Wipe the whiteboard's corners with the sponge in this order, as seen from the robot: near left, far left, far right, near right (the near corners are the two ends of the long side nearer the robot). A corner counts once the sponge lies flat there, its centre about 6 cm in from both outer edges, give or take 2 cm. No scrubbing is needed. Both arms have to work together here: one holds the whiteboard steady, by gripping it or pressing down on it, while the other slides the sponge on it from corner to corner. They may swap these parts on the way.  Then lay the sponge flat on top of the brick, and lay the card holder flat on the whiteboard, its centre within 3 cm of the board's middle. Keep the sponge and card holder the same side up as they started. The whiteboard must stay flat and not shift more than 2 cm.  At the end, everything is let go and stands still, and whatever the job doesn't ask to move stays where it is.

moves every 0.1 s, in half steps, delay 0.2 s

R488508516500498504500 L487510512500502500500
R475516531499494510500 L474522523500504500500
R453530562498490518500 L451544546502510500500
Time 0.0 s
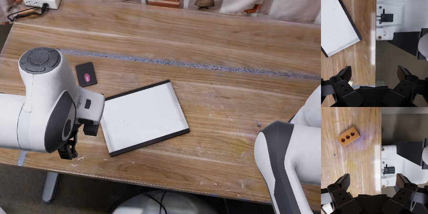C563 R579712316501600500484501401085e561626201 L450715330499600496488496401085e437626217

R432544588497484527500 L427564567502514500500
R415558617494480535486 L405586583500518500500
R405568636492478539486 L394602595498520500500
R402574646491478541476 L387610602498522500500
R403576652491476541485 L386610608498522502500
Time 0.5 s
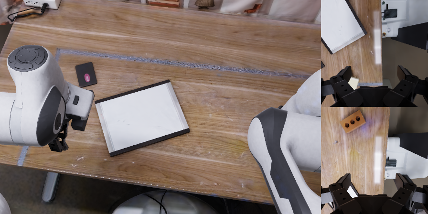C563 R566718330485599500493499400072e564623216 L438725341500600499480499402085e437623229

R403578656493476541475 L384608612498524502500
R403576656492476539482 L382608614498524502500
R404576658494476539478 L383608616498524502500
R404576658494476539487 L385610616498524502500
R401576656495474541475 L387616616498522502500
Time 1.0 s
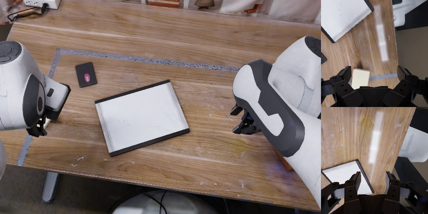C563 R548729354462592494507496400041e566622249 L418741358501600500467501406085e436621256

R399576653495474541483 L388622614498522502500
R397574653495474543474 L397626604498516502500
R395574653495474543480 L406630595498510502500
R395574653495474543482 L428622575498506502500
R397574655495474545491 L448612558
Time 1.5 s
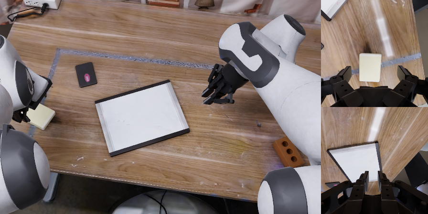C563 R530741378444581485522497403008e564636280 L400760374500600500458500409085e435627284

R401580654496480535493 L473598541
R405586656497486527500 L487584530
R414596641498492518500 L494568521
R420600626497496512500 L496558515
R441598595497498508499 L493544513
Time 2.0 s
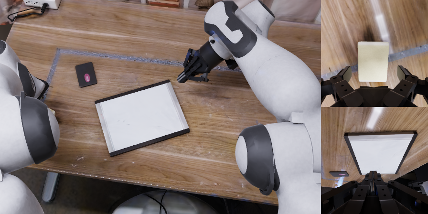C563 R514755401434572478532500405001e562661303 L396775379499600499457499410085e434636298

R456594570496500504499 L493536511
R473584545 L493526511
R485572528 L495518511
R492558517 L497514510
R495546511 L497514508
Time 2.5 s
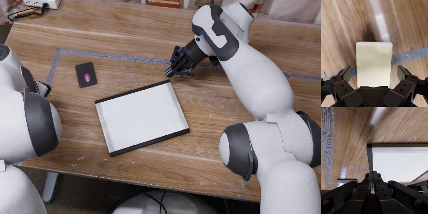C563 R508770411432570477532501405001e561682313 L395779379499600499457498410085e433638302

R495534507 L497514508
R494526505 L497514508
R494516505 L497514506
R494512503 L498510504
R494508501 L498506502
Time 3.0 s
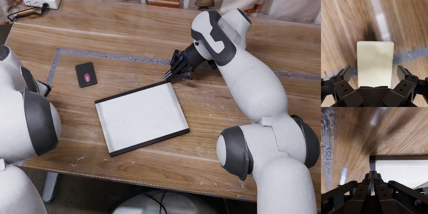C563 R508775412432570478532501405001e560688314 L395780380500600500457500410085e433639302

R494508499
R494508499
R494510499 L500496500
R496510498
R498508500
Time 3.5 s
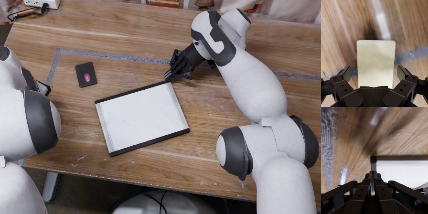C563 R507775412432570477532500405001e560689314 L395781380500600500457500410085e433639303

R500504500
hold
hold
hold
hold
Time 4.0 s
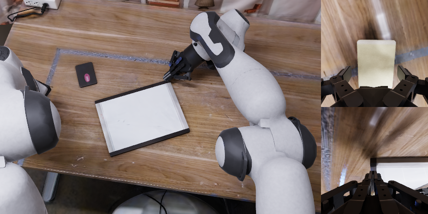C563 R507776412432570477532500405001e560691314 L395781380500600500457500410085e433639303

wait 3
R498502496 L502502496500504500500
R498506496500498502499 L503506494500506500500
R498508496 L503510494
R498512496 L503514494
R500512498 L503518494
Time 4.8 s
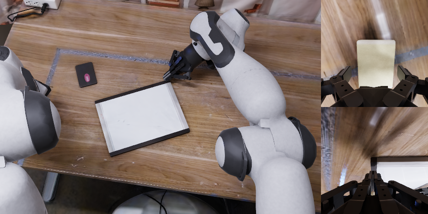C563 R507776412432569476532499405001e560691314 L395781380500600500455500411085e432640303

R500512500 L501522494
R500510502 L500524496
R500506502 L500526498
R500504504 L500522498
R500504504 L500518498
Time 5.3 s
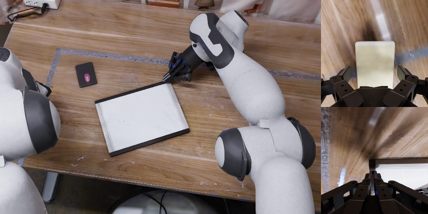C563 R507778411432569476532499405001e560692314 L395782379500600500455500411085e432640304

R500504504 L500514500
R500504504 L500512500
R500502504 L500512500
L500510500
L500508498500500500460
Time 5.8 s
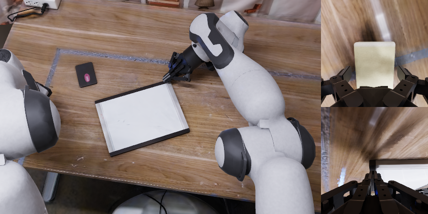C563 R506778411432569476533499405001e560692315 L395784379500600500454500411085e432641304

L500504500500500500460
L500500500500500500460
L500496500500500500460
R500502498 L500496500500500500460
R500504498 L500494500500500500460
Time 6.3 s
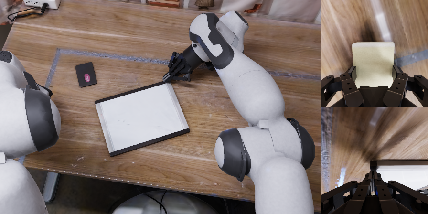C563 R506778412432569476533500406001e560693315 L395785379500600500454500411062e432641305

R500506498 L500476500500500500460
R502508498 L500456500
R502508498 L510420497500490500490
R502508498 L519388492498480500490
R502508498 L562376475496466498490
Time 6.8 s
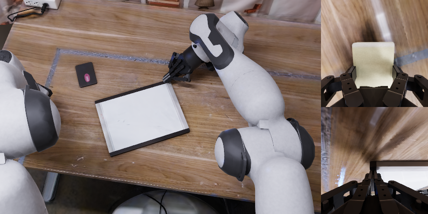C563 R507779411432569476533500406001e560693315 L395783381500600501455501411062e433639303

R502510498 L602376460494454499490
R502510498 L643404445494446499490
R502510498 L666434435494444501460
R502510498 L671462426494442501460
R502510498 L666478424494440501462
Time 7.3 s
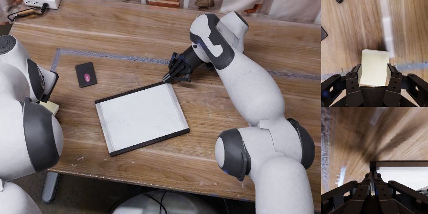C563 R507779411432569476533500406001e560693315 L411765380501600503478503403038e438631292

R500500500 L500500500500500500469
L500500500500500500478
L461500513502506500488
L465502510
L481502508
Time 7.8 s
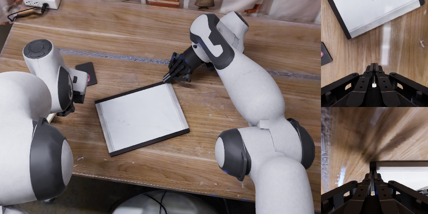C563 R507779411432569476533500406001e560693315 L426764375502600502492502400001e442627285

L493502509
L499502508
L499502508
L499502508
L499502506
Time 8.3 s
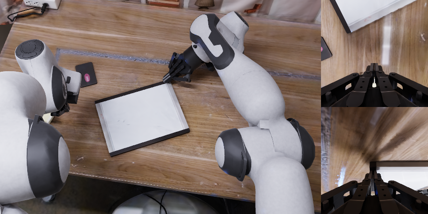C563 R507779411432569476533500406001e560693315 L425764375502600502491502400001e441627286

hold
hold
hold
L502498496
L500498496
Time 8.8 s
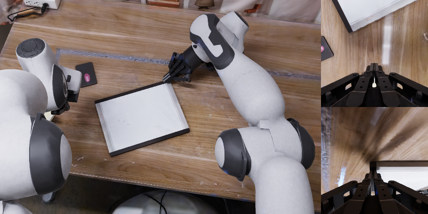C563 R506779412432569476533500406001e560693315 L425765376501600502491502400001e442628287

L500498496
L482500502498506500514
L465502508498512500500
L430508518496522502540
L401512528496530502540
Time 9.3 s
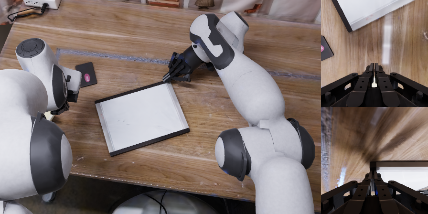C563 R506779412432569476533500406001e560693315 L424764377501600502489502401013e441628288

L375524537496536502540
L362534542496540502540
L382548538496536500540
L407560533496530500540
L451568526496520498534
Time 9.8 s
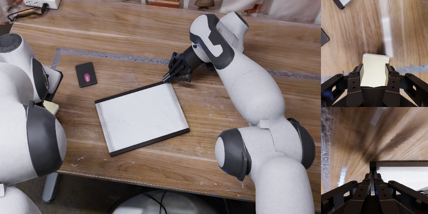C563 R506779412432569477533500406001e560693315 L402767382499600501468501405050e437632294

L482572520496512498525
L500564518500506498516
L506556515502502498507
L502540514
L497530512
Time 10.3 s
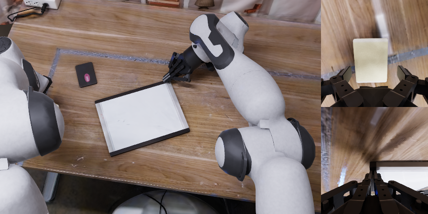C563 R506779412432569477533500406001e560693315 L397778383499600498460497408085e434639303

L495516513
L495508513
L497504510
L497504510
L499504510
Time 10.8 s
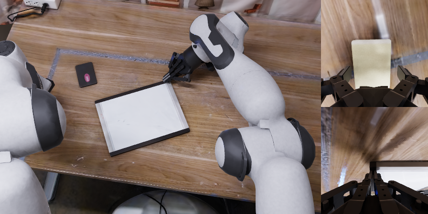C563 R506779412432569477533500406001e560693315 L396781384499600498460497408085e434642306

L499504506
L498504504
hold
hold
hold
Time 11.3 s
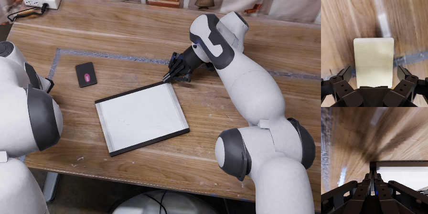C563 R506779412432569477533500406001e560692315 L396782385500600500460500408085e432642306

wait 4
L507498495
L515498492
L515504492
L513508492
L511512491
L507516491
L507512489
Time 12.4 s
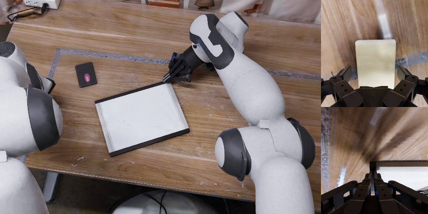C563 R507779411432569476533500406001e560692315 L397783385500600500460500408085e432642306

L507508491
L507504491
L505500493
L505500493
L505500493
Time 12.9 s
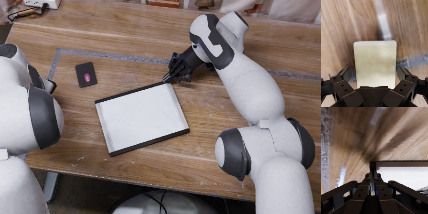C563 R507779411432569476533500406001e560692315 L398784385500600500460500408085e432643307

L505500491
L505500493
L505498493
L504496496
L504494498
L502494498
L500494498
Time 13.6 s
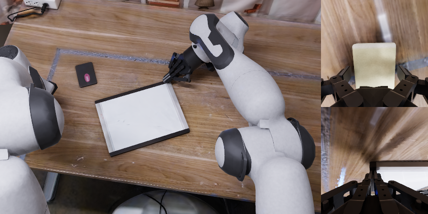C563 R507779411432569476533500406001e560692315 L398785384500600500460500408085e433643307

L500494498
L498494498
L498494498
L498496498
hold
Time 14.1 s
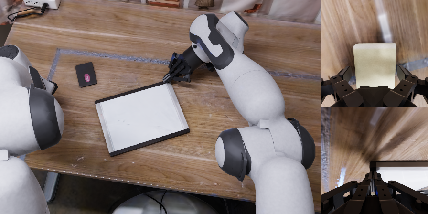C563 R507779411432569476533500406001e560692315 L399784384500600500460500408085e433643307

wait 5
L500502498
L498504498
L498504498498500500460
L498502498498500500460
L498502500498500500460
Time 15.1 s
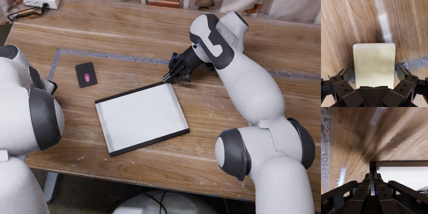C563 R507779411432569476533500406001e560692315 L398784384500600500461500408081e433642306

L500502500498500500460
L500502500498500498460
L500502500498500498460
L500484500498500498460
L500464500
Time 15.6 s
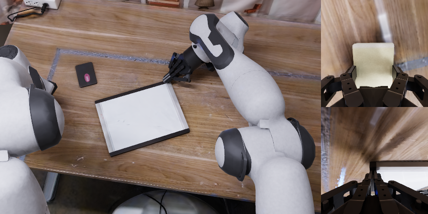C563 R507779411432569476533500406001e560692315 L398784384500600500461500408062e433641305

L508428499500490500490
L516396498500482500490
L557384485500470500490
L595386469500462500490
L631414451500456500490
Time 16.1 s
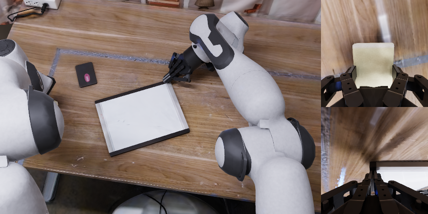C563 R507779411432569476533500406001e560692315 L399774384500600499468499405062e435638301

L654442438500454500490
L661468431500452500490
L659484429500450500490
L653490434502450500490
L648492441504450502490
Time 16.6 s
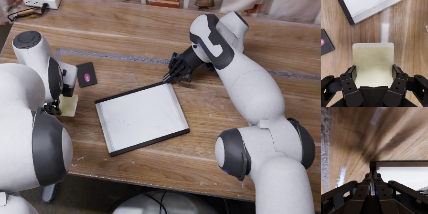C563 R507779411432569476533500406001e560692315 L430764375500600497500497400062e443628287

L649494447506450501490
L651496450508450501490
L642504455508464501490
L632512459508476499490
L599526468508488499490
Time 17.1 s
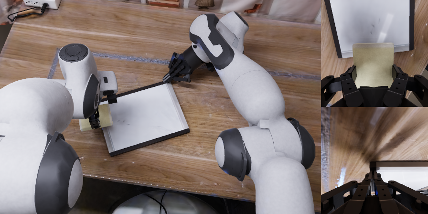C563 R507779411432569476533500406001e560692315 L458765365499600496529496404062e448625281

L572538480508494499490
L537548492506498499490
L516556502506498499490
L505556509
L506554513
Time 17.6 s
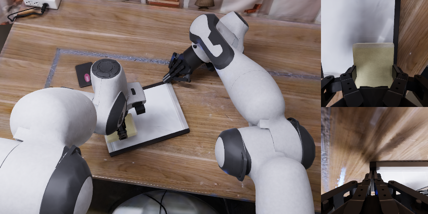C563 R507779411432569476533500406001e560692315 L469769360499600497532498405062e452626280

L508544513
L510534515
L510524515
L510514517506500497490
L508510517506502495490
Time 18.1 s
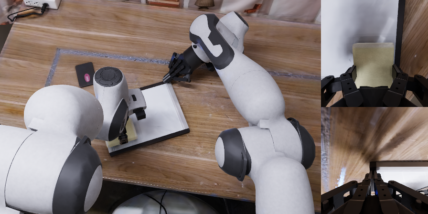C563 R507779411432569476533500406001e560692315 L469776359498600497533498406062e454628285

L508508517506500495490
L508508517
L508508517
L506508513
L501508510
